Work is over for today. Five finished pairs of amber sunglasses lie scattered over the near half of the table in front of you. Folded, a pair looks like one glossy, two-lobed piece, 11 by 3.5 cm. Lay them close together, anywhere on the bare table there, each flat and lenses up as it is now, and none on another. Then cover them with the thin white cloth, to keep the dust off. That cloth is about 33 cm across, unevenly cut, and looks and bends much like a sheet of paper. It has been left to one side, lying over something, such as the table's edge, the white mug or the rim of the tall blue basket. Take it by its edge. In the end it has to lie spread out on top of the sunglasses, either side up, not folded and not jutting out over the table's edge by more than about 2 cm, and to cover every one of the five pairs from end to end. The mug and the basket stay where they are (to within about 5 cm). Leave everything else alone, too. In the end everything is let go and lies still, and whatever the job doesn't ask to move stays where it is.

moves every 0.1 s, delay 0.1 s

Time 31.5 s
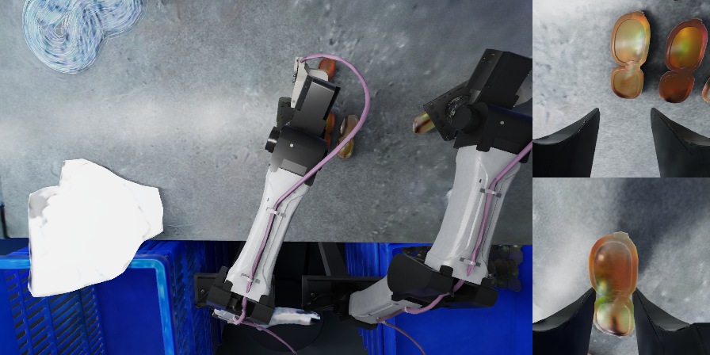C600 R582674258534593517557495418034 L506671245504597523599499489048

R454477527506476500490 L464471477509483492500
R456478527507476499490 L465475475508483492500
R457478527507476499490 L467476475508483492500
R457479527507476500490 L468476476508483492500
R456479527507476500490 L468476476508483491500
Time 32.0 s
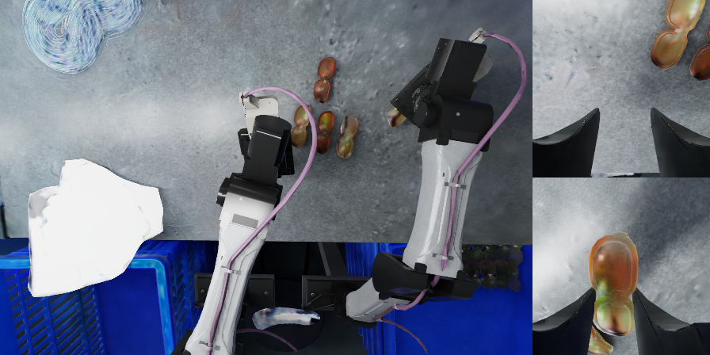C600 R565673264526593526578495438034 L491665234504594534599492511048

R456480529507476500490 L468477476508483491500
R455483528507476500490 L469478476508483491500
R455486527506476501490 L470478476508484491500
R455487526505476501490 L470479476509484491500
R460492523506479501490 L470480476509485491500
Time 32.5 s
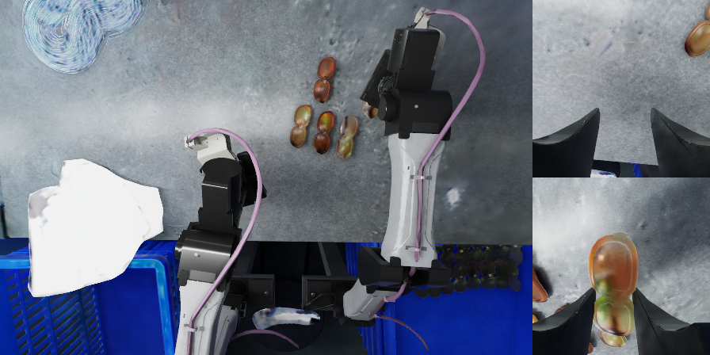C600 R549673270516593533593497463034 L478659223502591542593482532048

R464499520505481501490 L470481476508485492500
R474502516505487501490 L471482476508485492500
R483507511504491501490 L471482476508485492500
R489505508504495501490 L471483475508486491500
R491503503502497501490 L472483474508486491500
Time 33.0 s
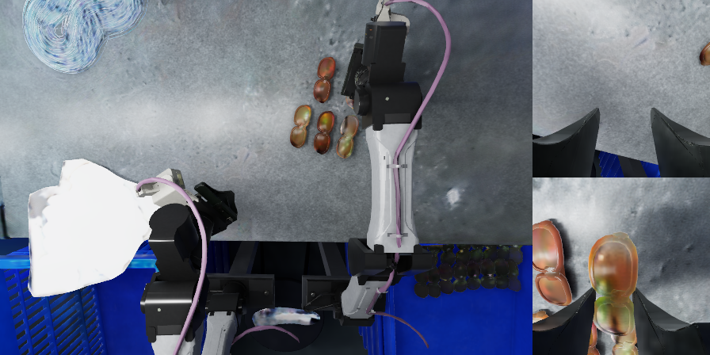C600 R540678275510592538598498480034 L464653213498586551582471550048

R491496504503497501490 L473485472507487491500
R491492506504498501490 L474485472507487492500
R491490505504498501490 L474485473507488492500
R491488505504498501490 L475486474508489492500
R491487505504498501490 L475486474508490493500
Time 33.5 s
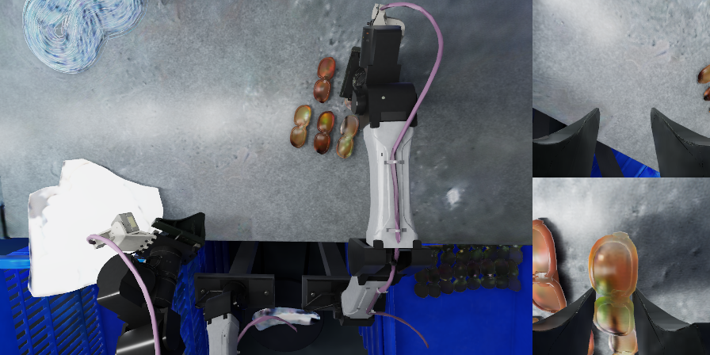C600 R540682274510593536598497480034 L449649201492582557563460566048

R491486506504498501490 L476486474508491493500
R491485506504498501490 L477485475509492494500
R492486506504498501490 L477484476509492494500
R494486506504499501490 L477483477510493495500
R497486506504499501490 L476480479511493496500
